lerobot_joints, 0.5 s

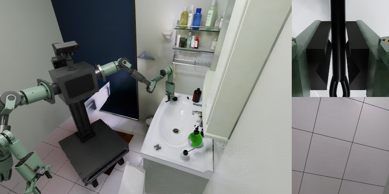R joints 128 -60 -71 -118 46 142 -15, 507 -447 103, 29 3 -96, 63 -76 16, 75. L joints 61 56 -103 -102 -38 135 -98, 470 690 73, 0 11 -99, 100 -8 -1, 11. Torso joints 507. Base. Camera 1149 -345 927, -58 59 -56, 71 70 0
{"right_j1.pos": 128.5, "right_j2.pos": -60.0, "right_j3.pos": -71.2, "right_j4.pos": -117.8, "right_j5.pos": 46.1, "right_j6.pos": 141.9, "right_j7.pos": -15.3, "right_grip.pos": 100, "left_j1.pos": 60.9, "left_j2.pos": 56.3, "left_j3.pos": -102.8, "left_j4.pos": -101.8, "left_j5.pos": -37.8, "left_j6.pos": 134.9, "left_j7.pos": -98.2, "left_grip.pos": 14, "t1.pos": 506.6, "forward.pos": 0.0, "left.pos": 0.0, "turn_left.pos": 0.0}

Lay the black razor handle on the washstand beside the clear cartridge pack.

{"right_j1.pos": 128.5, "right_j2.pos": -60.0, "right_j3.pos": -71.2, "right_j4.pos": -117.8, "right_j5.pos": 46.1, "right_j6.pos": 141.9, "right_j7.pos": -15.3, "right_grip.pos": 100, "left_j1.pos": 52.4, "left_j2.pos": 57.6, "left_j3.pos": -87.9, "left_j4.pos": -106.4, "left_j5.pos": -47.9, "left_j6.pos": 133.6, "left_j7.pos": -87.7, "left_grip.pos": 0, "t1.pos": 506.6, "forward.pos": 0.0, "left.pos": 0.0, "turn_left.pos": 0.0}
